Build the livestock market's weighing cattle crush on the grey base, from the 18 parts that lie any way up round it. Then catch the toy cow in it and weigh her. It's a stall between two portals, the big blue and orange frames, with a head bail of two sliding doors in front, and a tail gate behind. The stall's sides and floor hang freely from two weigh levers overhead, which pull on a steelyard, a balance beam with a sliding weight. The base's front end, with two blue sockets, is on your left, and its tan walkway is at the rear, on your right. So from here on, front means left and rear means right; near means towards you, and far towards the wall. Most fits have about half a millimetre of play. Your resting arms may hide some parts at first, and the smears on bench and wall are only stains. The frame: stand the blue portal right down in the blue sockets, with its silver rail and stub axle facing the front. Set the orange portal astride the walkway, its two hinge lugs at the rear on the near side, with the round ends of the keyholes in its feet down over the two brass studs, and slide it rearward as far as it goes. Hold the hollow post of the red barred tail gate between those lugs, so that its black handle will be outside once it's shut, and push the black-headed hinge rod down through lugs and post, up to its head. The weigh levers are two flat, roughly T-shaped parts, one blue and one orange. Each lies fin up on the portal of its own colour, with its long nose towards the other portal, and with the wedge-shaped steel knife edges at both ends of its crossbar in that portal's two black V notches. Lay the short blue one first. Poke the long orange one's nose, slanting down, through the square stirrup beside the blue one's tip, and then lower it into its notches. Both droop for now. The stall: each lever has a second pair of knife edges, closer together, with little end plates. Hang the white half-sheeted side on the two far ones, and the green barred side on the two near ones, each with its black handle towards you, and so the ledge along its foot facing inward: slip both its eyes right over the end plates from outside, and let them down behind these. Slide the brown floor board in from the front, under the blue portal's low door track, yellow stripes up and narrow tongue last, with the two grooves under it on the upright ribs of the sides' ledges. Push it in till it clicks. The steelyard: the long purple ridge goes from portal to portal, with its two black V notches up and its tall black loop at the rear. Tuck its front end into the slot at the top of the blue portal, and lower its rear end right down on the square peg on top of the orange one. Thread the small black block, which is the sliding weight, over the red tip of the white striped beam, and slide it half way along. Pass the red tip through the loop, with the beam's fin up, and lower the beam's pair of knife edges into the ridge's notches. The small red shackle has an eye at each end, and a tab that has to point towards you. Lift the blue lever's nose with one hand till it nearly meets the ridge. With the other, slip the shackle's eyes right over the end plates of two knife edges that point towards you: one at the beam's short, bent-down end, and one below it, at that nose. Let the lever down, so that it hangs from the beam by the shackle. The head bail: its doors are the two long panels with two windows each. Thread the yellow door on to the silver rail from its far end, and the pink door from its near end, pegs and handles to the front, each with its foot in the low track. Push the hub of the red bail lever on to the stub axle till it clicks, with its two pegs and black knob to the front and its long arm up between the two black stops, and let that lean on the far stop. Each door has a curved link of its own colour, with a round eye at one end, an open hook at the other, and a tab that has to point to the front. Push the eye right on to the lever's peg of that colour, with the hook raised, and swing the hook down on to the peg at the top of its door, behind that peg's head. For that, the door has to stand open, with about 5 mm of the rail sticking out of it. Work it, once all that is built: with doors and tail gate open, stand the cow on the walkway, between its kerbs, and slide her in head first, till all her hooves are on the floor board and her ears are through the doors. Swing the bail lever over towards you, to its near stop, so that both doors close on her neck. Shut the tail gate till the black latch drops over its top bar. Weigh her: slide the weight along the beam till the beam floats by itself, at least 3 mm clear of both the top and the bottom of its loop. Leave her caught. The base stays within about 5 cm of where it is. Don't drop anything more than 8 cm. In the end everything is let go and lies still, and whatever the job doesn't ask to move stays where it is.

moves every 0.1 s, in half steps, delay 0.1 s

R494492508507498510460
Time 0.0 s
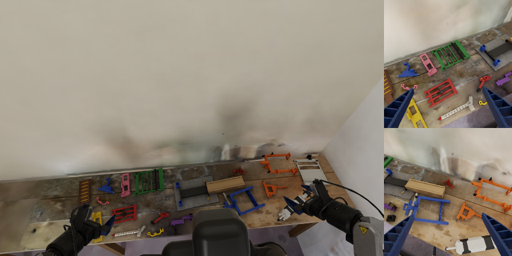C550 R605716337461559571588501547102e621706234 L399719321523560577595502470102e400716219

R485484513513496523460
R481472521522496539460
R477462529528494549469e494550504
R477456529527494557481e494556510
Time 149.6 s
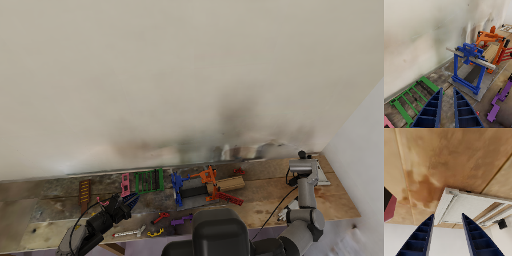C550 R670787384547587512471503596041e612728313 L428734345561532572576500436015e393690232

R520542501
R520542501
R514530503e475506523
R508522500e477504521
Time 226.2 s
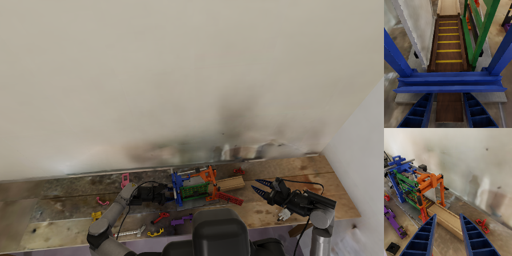C550 R569734356427532561564500576034e613750263 L467795368584552516519500402040e399729299

hold
hold
hold
L490494498
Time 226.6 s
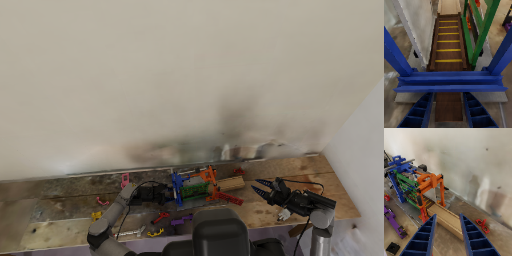C550 R569734356427532561564500576034e613750263 L467796368584552516519500402040e399729299

L478486495
L462476494
L456472494
L472482497
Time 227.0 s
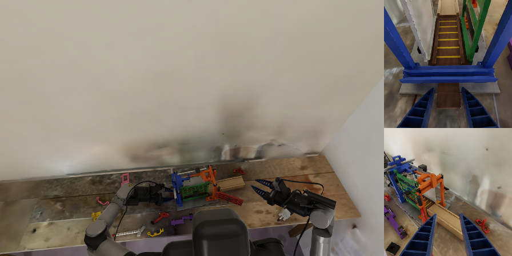C550 R569734356427532561564500576034e613750263 L463793367584552516519499402040e397727298

L490494501
hold
hold
hold
R496502500498498498482 L484486507
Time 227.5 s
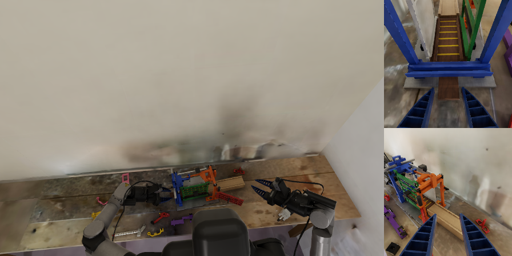C550 R569734356427532561564500576034e613750264 L460791367584552516519500402040e396726297

R490504498494496498482 L467476514
R482510495492492496491 L470468545
R474514493492488496500 L481464565500498498500
R466520492490486496500 L502440584501484480500
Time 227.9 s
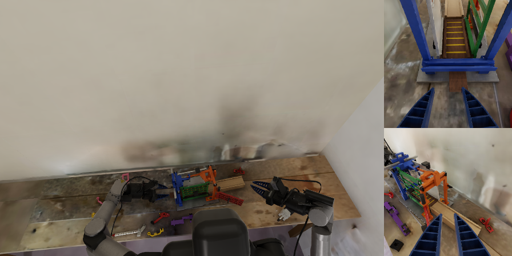C550 R566735356426535557561502579018e615748265 L455787372584552516519499402040e398725300

R462524492490484496500 L511420597500470466500
R456532490490484494500 L499410594500464464500
R453536488490484494500 L487404589502464468500
R449536483492484494500 L460408584503462476500
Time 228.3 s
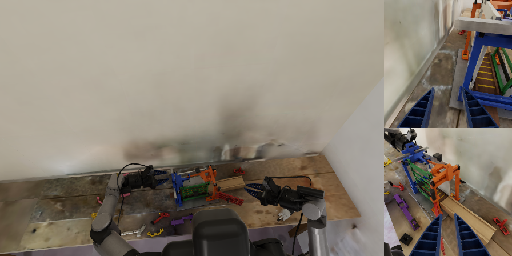C550 R558741354422542546553506585018e616747269 L456770391588532534538492408040e402727305

R451536482494484494500 L440416581505460482500
R449536481496484494500 L444428543505466488500
R449536481496484492500 L456440504504474494500
R449534479496484492500e503496514 L468452468504480498500
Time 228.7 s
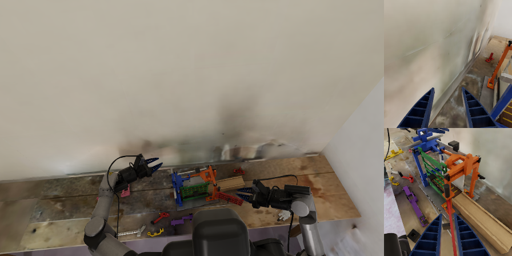C550 R548749350419547535543507590018e616748272 L445753403579521557560489421040e397723300

R451534480496484494500 L476458451502484500500
R451536480496484494500 L481468437500488504500
R449536479498484494500 L484468429502488504500
R449534477498484494500 L486476429500490504500
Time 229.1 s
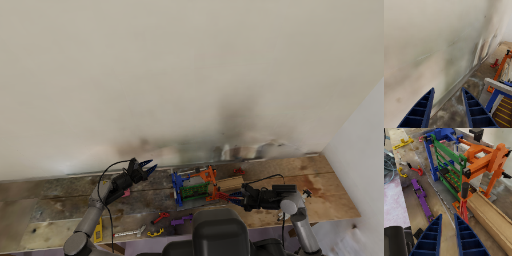C550 R538756346418552525534507594018e615748275 L440744394572519567569491428040e388714283

R449534475498484494500 L485484431498492506500
R449532475500484494500 L489488443498494506500
R449532475500484494500 L492492452498496504500
R449534475500484492500 L492496462
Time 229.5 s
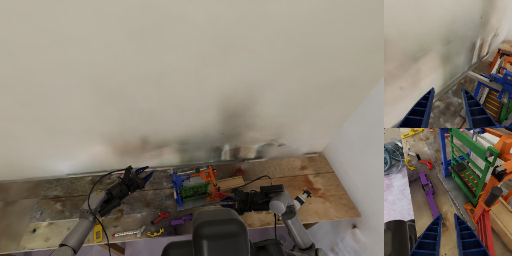C550 R529764342419556516524507597018e613750280 L438739381567521571573493432040e384702270

R449534475500484492500 L492498468498498504500
R449532475500482494500 L493498472
R451532476500482494500e488502533 L497500472498498504500e503480474
R453534478500482492500e486502535 L495502472e498508462
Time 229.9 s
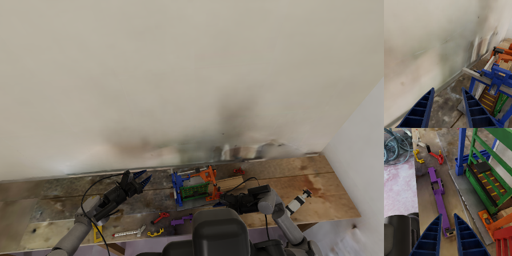C550 R518771337421561507513505599018e610752285 L436738375566523571574495433040e385693265

R453538478502482490500 L492498470498498502500
R451536480502482490500 L492498470498496504500
R451536480502482492500 L492496468
R457536486502482492500 L490492453500498504500
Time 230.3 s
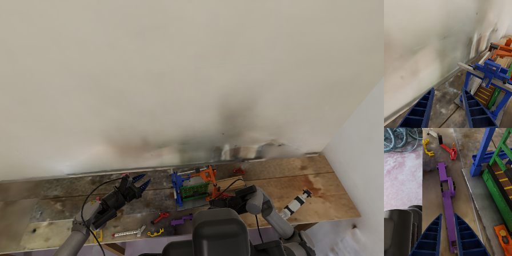C550 R509779333425566499501503600018e605753293 L435737369564525572575496434040e385695256

R461534488502484492500 L487490441500498508500
R468530494502488494500 L480488423498498510500
R474526499502492496500 L475488409495500512500
R482522503 L472492422498500510500
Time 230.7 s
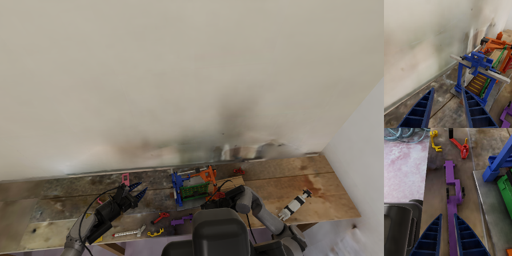C550 R502785331429570493491501600018e599755298 L433735355563530572576499435040e388696242

R484518501500496498500 L471492444
R492510500 L481496471
R498502500 L492500494
R500502500
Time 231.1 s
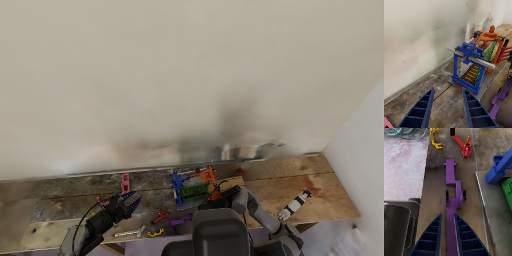C550 R499788332430570492489500599018e597756300 L428734345562532572576500435040e392695231

hold
R486514499
R472526497502500500500
R464532492
R464532492
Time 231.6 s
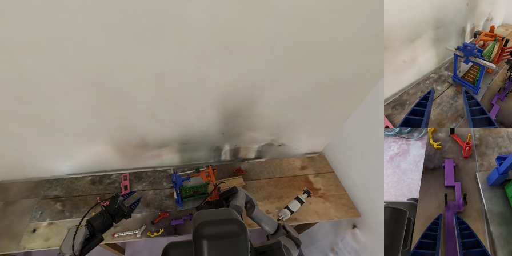C550 R496792332430571493489499599018e594758300 L428734345562532572576501435040e392695231

R474526495
R482516495
R492508500
hold
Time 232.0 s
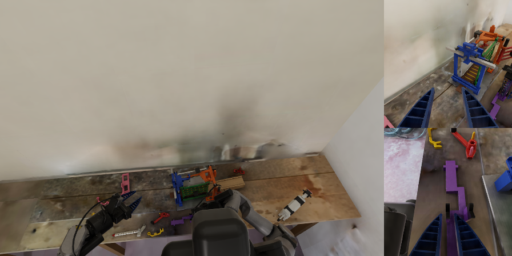C550 R491796331430571492489500599018e591760299 L428734345561532572576501435040e392695231

hold
hold
R500500500500500502483
R500500500500500502483
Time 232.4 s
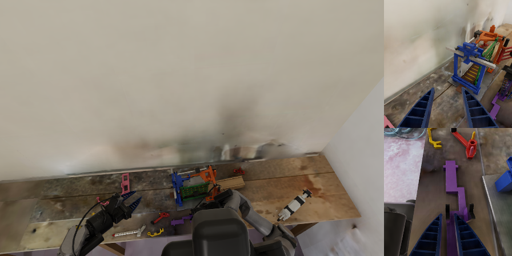C550 R491796331429570492488499599011e591760299 L428734345561532572576501435040e392695231

R502502500500502500495
hold
hold
hold
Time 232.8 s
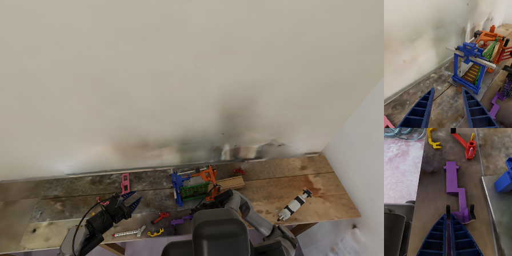C550 R491796331429570493489499599005e591760299 L428734345561532572576501435040e392695231

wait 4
R500484500
R500468500
R500448500496496496496
R500438500495494490496
R506412506493494486496
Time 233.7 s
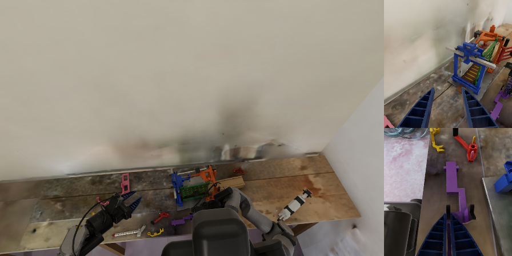C550 R492790330432573489488504599005e590757304 L428734345561532572576501435040e392695231

R512390505489492483496
R515380515495494486496
R517384521497496488496e495396592
R519382523497496490496e506380582
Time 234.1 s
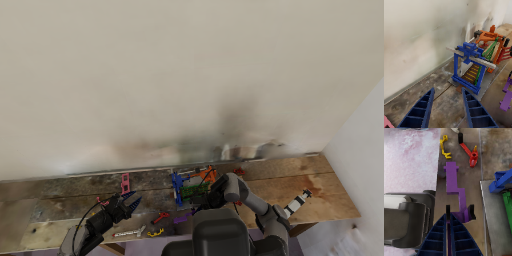C550 R496770330442579480485514598005e585746321 L428734345561532572576501435040e392695231

R522382531499498490496
R522380539500498494496
R522380549500498496496e496388540
R521398563e505394528
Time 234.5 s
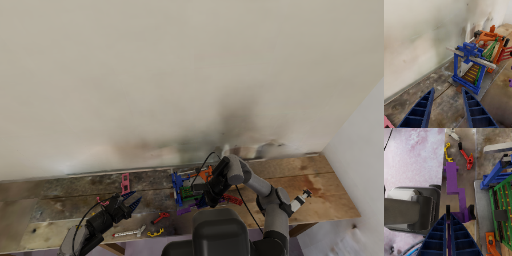C550 R501746335448582475484519597005e584725333 L428734345561532572576501435040e392695231

R522416577506500500496
R516436585508500506496
R507446590509500512496
R491468602515502523496e508468500
